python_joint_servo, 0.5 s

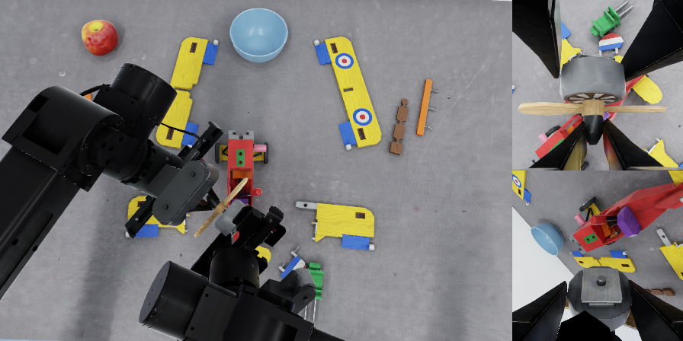R joints 69 98 88 -55 43 -175, 258 21 210, 72 3 -69, -57 60 -57, 50. L joints -28 103 103 -79 30 108, 291 56 217, -10 -53 -84, -69 65 -33, 14. Camera 145 -8 766, 32 0 -95, 1 -100 0
right.servo_j([1.208, 1.719, 1.528, -0.963, 0.744, -3.057])
right.gripper.move(0.050)
left.servo_j([-0.484, 1.801, 1.805, -1.376, 0.520, 1.880])
left.gripper.move(0.014)

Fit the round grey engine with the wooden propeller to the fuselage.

right.servo_j([1.207, 1.719, 1.528, -0.965, 0.744, -3.057])
right.gripper.move(0.039)
left.servo_j([-0.492, 1.795, 1.795, -1.365, 0.515, 1.868])
left.gripper.move(0.027)
